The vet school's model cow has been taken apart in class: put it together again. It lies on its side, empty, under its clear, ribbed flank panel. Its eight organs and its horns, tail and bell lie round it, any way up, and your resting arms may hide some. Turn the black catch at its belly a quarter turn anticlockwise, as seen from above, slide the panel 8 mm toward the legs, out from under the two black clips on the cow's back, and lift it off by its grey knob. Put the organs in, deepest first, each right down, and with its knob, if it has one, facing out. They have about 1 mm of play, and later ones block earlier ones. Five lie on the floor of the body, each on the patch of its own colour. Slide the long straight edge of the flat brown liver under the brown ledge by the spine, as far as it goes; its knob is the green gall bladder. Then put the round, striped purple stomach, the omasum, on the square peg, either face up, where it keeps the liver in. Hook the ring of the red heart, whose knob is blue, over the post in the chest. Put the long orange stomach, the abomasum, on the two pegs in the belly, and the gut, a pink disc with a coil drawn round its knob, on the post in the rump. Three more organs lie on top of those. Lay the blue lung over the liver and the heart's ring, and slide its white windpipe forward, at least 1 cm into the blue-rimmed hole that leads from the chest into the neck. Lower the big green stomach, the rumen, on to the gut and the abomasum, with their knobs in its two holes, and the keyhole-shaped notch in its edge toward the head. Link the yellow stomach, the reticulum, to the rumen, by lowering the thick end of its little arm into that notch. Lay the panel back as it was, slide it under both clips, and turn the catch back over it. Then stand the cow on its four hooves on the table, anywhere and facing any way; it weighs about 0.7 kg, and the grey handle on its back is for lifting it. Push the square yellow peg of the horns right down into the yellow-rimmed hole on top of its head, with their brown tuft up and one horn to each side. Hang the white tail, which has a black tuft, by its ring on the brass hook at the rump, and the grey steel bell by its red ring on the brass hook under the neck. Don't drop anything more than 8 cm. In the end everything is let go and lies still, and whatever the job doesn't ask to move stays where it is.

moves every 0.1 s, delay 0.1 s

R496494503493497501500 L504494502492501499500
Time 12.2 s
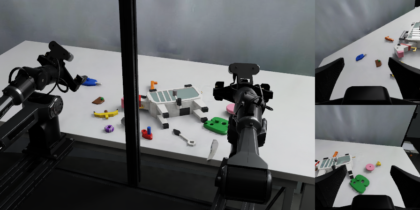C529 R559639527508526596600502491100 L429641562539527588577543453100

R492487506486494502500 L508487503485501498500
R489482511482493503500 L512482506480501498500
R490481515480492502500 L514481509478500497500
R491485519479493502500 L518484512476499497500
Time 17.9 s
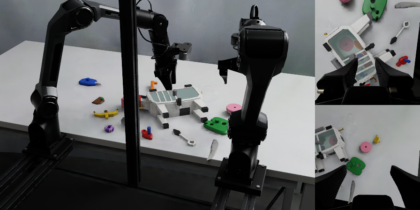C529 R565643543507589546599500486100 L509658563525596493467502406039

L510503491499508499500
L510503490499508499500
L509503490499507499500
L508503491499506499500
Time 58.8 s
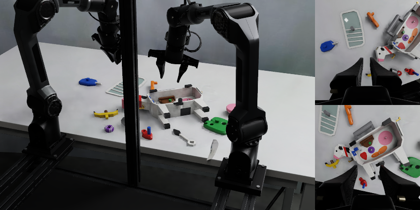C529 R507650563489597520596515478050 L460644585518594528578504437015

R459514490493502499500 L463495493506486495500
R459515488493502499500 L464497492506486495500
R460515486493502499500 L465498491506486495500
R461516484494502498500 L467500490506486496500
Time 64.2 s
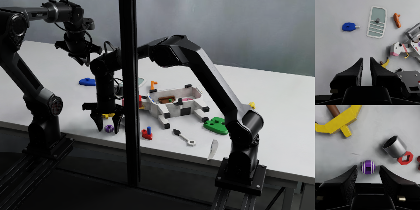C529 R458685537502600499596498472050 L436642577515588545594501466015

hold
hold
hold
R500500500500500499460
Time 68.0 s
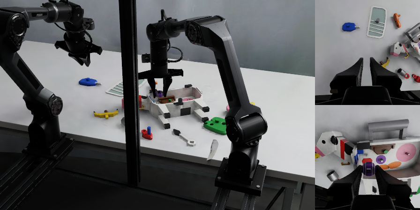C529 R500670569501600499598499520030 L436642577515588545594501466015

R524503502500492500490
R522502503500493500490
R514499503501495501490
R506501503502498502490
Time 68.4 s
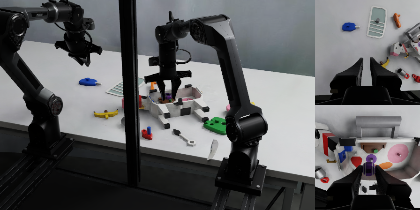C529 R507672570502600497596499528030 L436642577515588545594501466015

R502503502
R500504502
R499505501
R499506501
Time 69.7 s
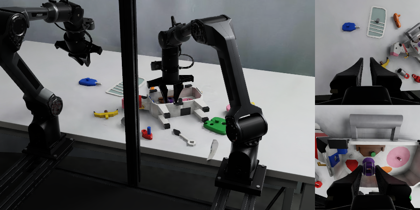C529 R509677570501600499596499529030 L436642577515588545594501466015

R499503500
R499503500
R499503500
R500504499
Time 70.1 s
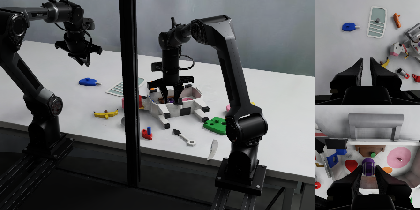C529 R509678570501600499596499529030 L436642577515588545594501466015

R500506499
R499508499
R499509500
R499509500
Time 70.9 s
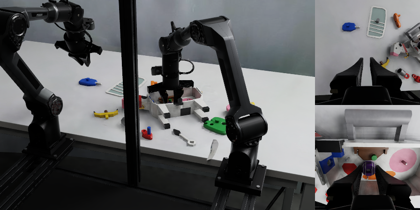C529 R509682570501600499596500529030 L436642577515588545594501466015

R500503499
R500503499
R500502499
R500502499
R500502499
R500502499
R500502499
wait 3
R500502500499500499514
R500502500499500499506
hold
hold
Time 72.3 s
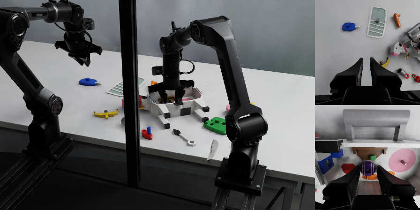C529 R509682571500600499596500529037 L436642577515588545594501466015

hold
hold
hold
R500489499
R500476499
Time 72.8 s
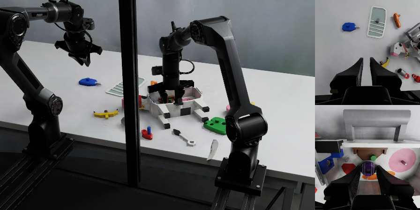C529 R509682571501600499596500529036 L436642577515588545594501466015

R499464498
R498452498
R489455488503497501493
R480463478505496502493
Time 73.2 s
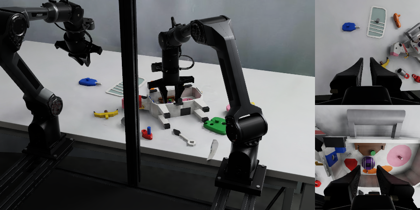C529 R509676569502600496596499529034 L436642577515588545594501466015

R478473474505496502500
R479482469505496502500
R480485467505495502500
R481486470506495502500
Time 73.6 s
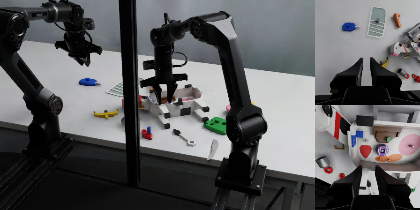C529 R502671559502600497594499534029 L436642577515588545594501466015

R482486468507495503500
R484487466507495503500
R486487468507495503500
R488488467506495503500
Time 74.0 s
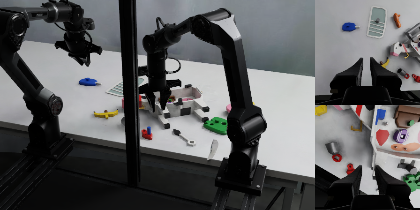C529 R497671546502600500591498540029 L436642577515588545594501466015

R490489468506495504500
R492489471506496504500
R493489478505497504500
R495489484505498504500
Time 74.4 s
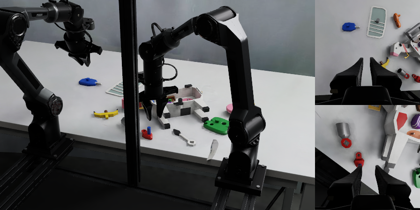C529 R494671535501600503589498546029 L436642577515588545594501466015

R496489487505498504500
R497489489504498504500
R497489491504498503500
R498489493504498503500
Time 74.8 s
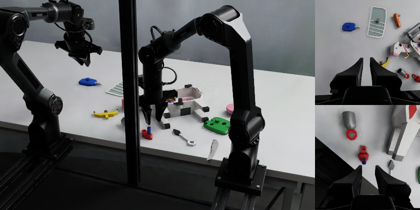C529 R494671529499600504588499548029 L436642577515588545594501466015

R498490494504499503500
R498490494504499504500
R497490494503499504500
R497489496503499504500
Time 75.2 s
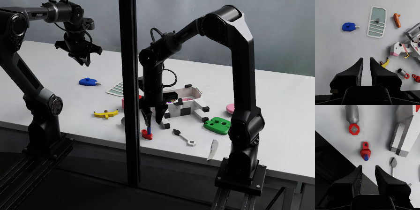C529 R494672526499600505587499549029 L436642577515588545594501466015

R497489499503499503500
R497489501503500503500
R497489502503500503500
R498489502503500503500
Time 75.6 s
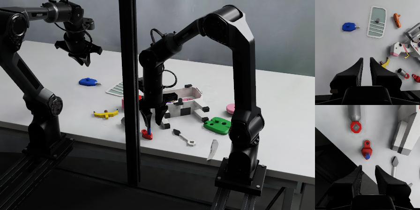C529 R494672525499600505587499550029 L436642577515588545594501466015

R498489502503500503500
R498491502502500502500
R499495501
R500497501
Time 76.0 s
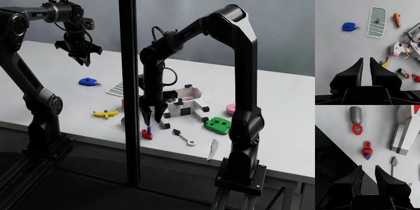C529 R493670525496600507587500550029 L436642577515588545594501466015

hold
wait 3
R498508505
R495515508500499500500
R494516508
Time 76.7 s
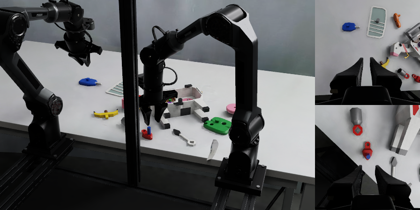C529 R493670525496600507587500550029 L436642577515588545594501466015

R494517508
R495516508
R496515508
R497514507
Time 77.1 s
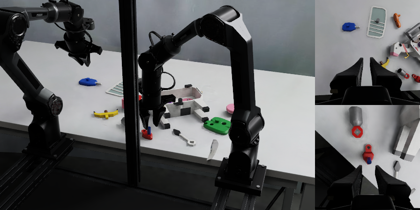C529 R492674527496600507587500550029 L436642577515588545594501466015

R498511506
R498511505
R499512504
R499513503
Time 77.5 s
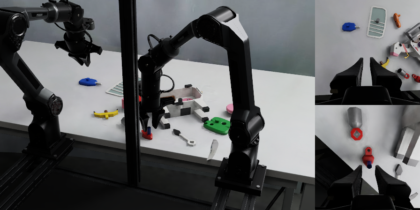C529 R491677528496600508587500550029 L436642577515588545594501466015

R500512503
R501510502
R502508501
R503507501
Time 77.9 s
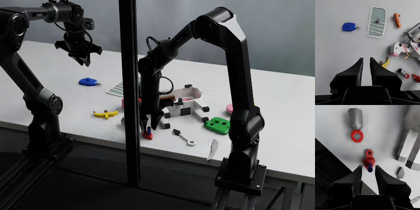C529 R490678529495600508587500550029 L436642577515588545594501466015

R503507501
R502505500
R501503499
hold
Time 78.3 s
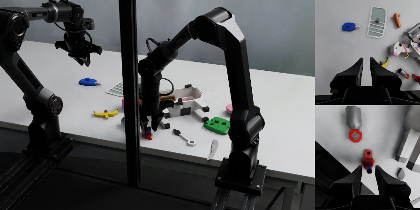C529 R490680529496600508586500550029 L436642577515588545594501466015

hold
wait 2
R500500500500500500471
R500500500500499500471
R500500500500499501487
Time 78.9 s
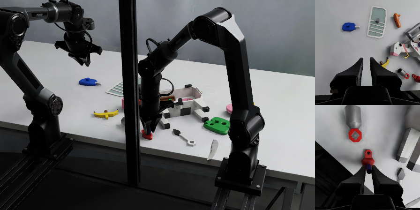C529 R490680529496600508586500550012 L436642577515588545594501466015

R500500500500500501491
R500500500500500500491
R500500500500501500491
hold
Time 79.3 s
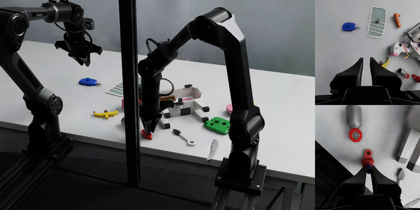C529 R491680529496600508586500551010 L436642577515588545594501466015

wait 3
R499489505501501501491
R498478510501502501491
R495468526502504503491
R491460539504506504491
R493458547505507505491
R496457548504507505491
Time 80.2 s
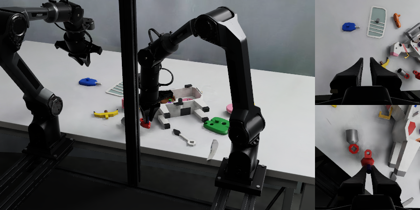C529 R489672538493599511589501546010 L436642577515588545594501466015

R504465544502506502491
R510472539500506500491
R512480531498505499491
R519487529496506497491
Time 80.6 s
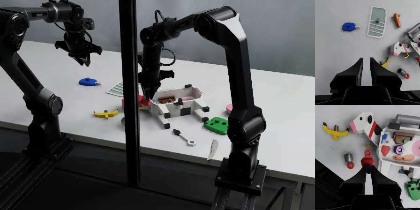C529 R490662554491598516592503538010 L436642577515588545594501466015

R524491528495506496491
R525494526494506496491
R518504518495504497491
R511512511496502498491
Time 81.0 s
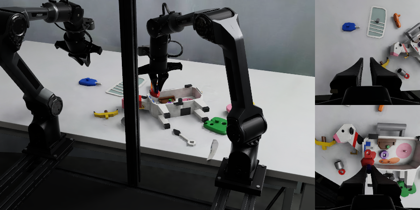C529 R498661564496599512595500531010 L436642577515588545594501466015

R506515506497501499491
R503512505
R499510504
R498509501
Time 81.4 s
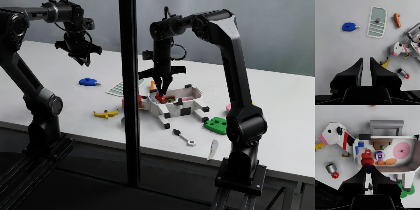C529 R501666566498600509596499528011 L436642577515588545594501466015

R497509500
R497508499
R496508500
R496508499
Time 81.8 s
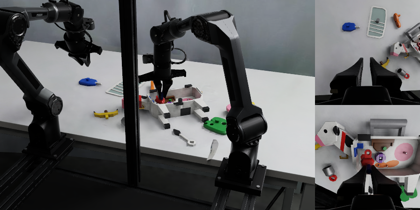C529 R501669566498600509596499528011 L436642577515588545594501466015

R496506499
R497503499
R497501499
R497499499
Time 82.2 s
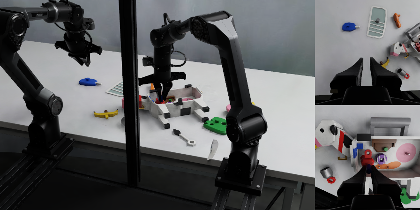C529 R501671566498600509596499529011 L436642577515588545594501466015

R497499499
R497499499
R497499499
R497499499
R498499499
hold
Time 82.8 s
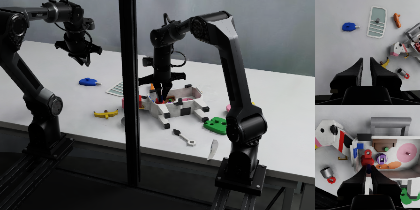C529 R500671566498600508596500528011 L436642577515588545594501466015

hold
R498501500
R497504500
R497504500
R498502500
R498500501
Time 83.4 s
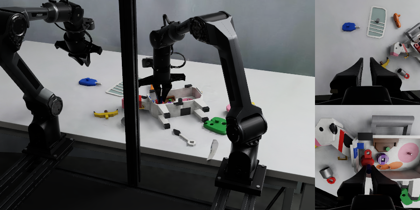C529 R500672565498600508596500529011 L436642577515588545594501466015

hold
hold
hold
R498499501
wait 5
R500501501
R500502501
R500505501
R500507501
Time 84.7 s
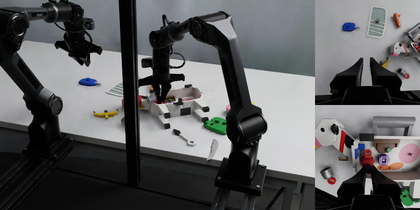C529 R499673566498600508596500529011 L436642577515588545594501466015

R501507500
R501508499
R501510499
R501512499
R501511500
